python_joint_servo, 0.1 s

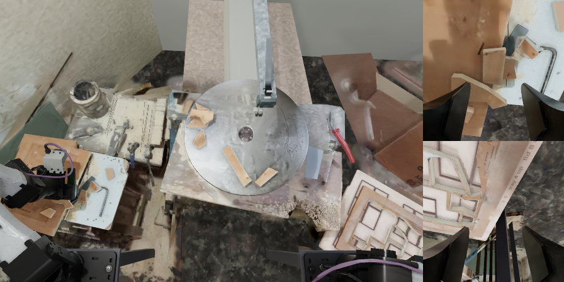R joints -98 156 66 2 0 5, -39 -600 -251, 0 -3 -100, -97 23 -1, 70. L joints 44 162 53 34 18 47, 227 493 -277, 40 -5 -92, -9 -100 1, 68. Camera 55 1 738, 32 0 -95, 1 -100 0
right.servo_j([-1.717, 2.726, 1.152, 0.032, -0.004, 0.083])
right.gripper.move(0.070)
left.servo_j([0.777, 2.823, 0.925, 0.590, 0.315, 0.818])
left.gripper.move(0.068)

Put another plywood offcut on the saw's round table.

right.gripper.move(0.071)
left.servo_j([0.781, 2.821, 0.939, 0.598, 0.363, 0.855])
